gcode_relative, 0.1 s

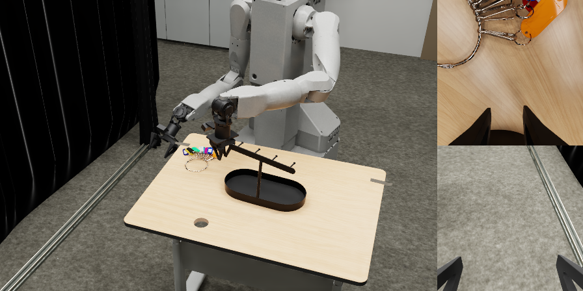R 607 -280 -215, 79 -6 -61, 3 -99 14, 89. L 783 212 53, 1 -1 -100, -96 27 -1, 30. Base. Camera 2155 1190 1197, -68 -49 -55, -59 81 0

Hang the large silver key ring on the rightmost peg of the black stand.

T2 G91 G1 X0.0 Y0.0 Z0.0 A0.0 B0.0 C0.0 S30.6
M100 (base) 4.8 -1.2 -0.5
